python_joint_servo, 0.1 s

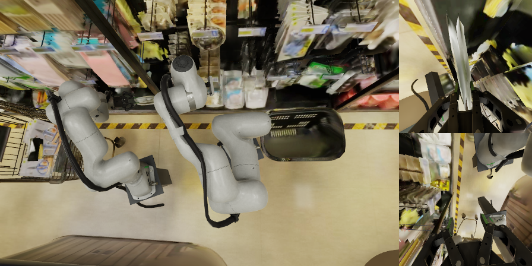R joints -17 -77 36 -156 41 83 96, 198 -117 684, 2 11 -99, -99 11 0, 76. L joints 7 56 4 -109 -73 119 8, 504 227 232, 0 -81 -58, 92 -23 32, 31. Camera -191 -152 1687, 22 3 -98, -32 -94 -10
right.servo_j([-0.290, -1.349, 0.625, -2.715, 0.720, 1.455, 1.670])
right.gripper.move(0.076)
left.servo_j([0.115, 0.981, 0.070, -1.902, -1.266, 2.083, 0.147])
left.gripper.move(0.031)

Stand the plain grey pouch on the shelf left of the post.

right.servo_j([-0.295, -1.346, 0.629, -2.714, 0.726, 1.457, 1.665])
right.gripper.move(0.075)
left.servo_j([0.145, 1.076, 0.057, -1.781, -1.243, 1.963, 0.008])
left.gripper.move(0.000)
